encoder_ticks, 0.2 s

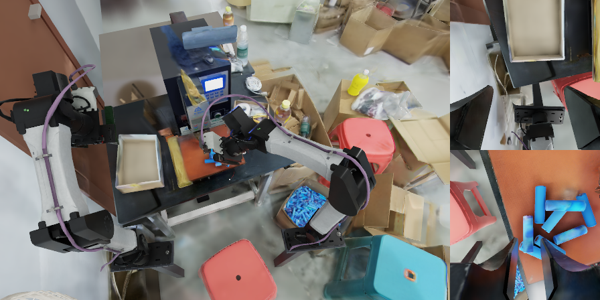R joints 41 92 75 -39 -23 -44, 266 -7 157, 12 63 -77, 99 -1 15, 28. L joints 12 85 110 -86 4 10, 276 353 317, 50 3 -87, 2 -100 -2, 87. Camera -150 12 887, 53 -4 -85, -10 -100 -2
2518,3099,2901,1604,1787,1548,28,2185,3013,3304,1068,2097,2162,87

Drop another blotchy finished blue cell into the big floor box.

2519,3100,2901,1604,1786,1547,27,2185,3013,3304,1068,2097,2162,87
